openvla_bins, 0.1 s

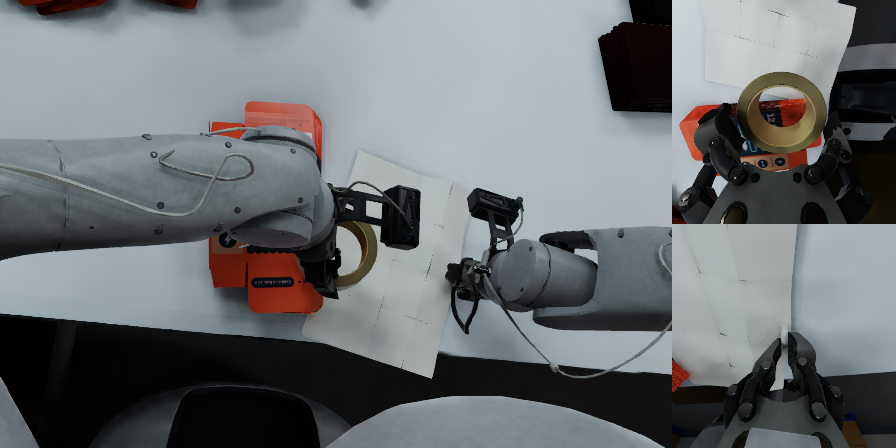R 186 83 957, -26 6 96, 94 26 24, 8. L -1 31 807, 23 26 94, -5 97 -25, 112. Camera 874, 30 -23 -93

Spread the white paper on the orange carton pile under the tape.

128 128 128 128 128 128 0 140 135 131 128 128 127 178
